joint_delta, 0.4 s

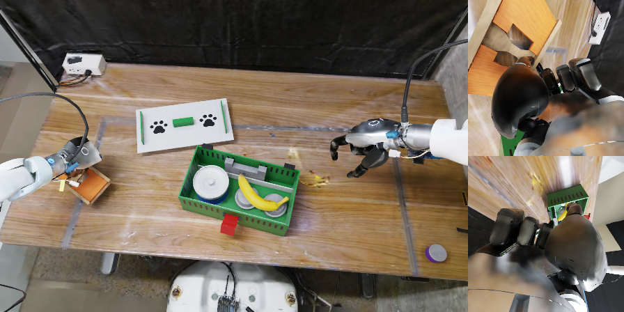R joints 27 -86 -85 -99 11 37 38, 489 -263 278, -23 20 -95, -86 -50 10, 46, tips -31 -134 241, -29 -190 242, -7 -144 142, 13 -146 137, 32 -150 128. L joints 44 73 19 -85 71 -40 -3, 550 473 79, 22 40 -89, 86 -52 -2, 7, tips -28 160 227, -31 176 228, -12 153 144, 5 159 133, 24 162 123. Camera 111 -8 1038, 46 2 -89, 5 -100 0

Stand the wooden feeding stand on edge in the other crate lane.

R524541503448564349540502t500500500i500501500 L698541320383491564525493t500500500
